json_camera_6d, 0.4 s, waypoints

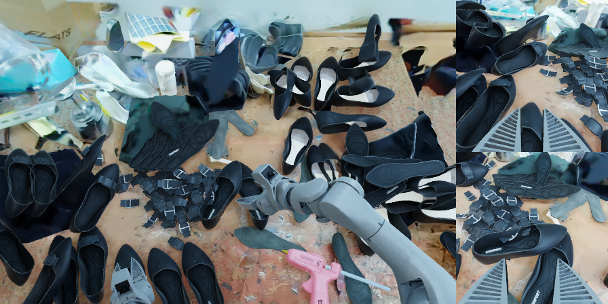R 62 121 1220, -43 5 90, 68 -65 36, 72. L -281 315 1137, -32 -30 90, 91 -35 21, 30. Camera 1277, 1 -49 -87
{"right": {"position": [0.062, 0.121, 1.220], "rotation": [-0.598, -0.762, -0.247, 0.676, -0.646, 0.355], "gripper": 0.072}, "left": {"position": [-0.281, 0.315, 1.137], "rotation": [-0.249, -0.886, -0.390, 0.914, -0.349, 0.208], "gripper": 0.030}}

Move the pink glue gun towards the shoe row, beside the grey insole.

{"right": {"position": [0.159, 0.201, 1.201], "rotation": [-0.702, -0.668, -0.247, 0.559, -0.732, 0.390], "gripper": 0.087}, "left": {"position": [-0.281, 0.315, 1.137], "rotation": [-0.250, -0.887, -0.389, 0.914, -0.349, 0.207], "gripper": 0.031}}
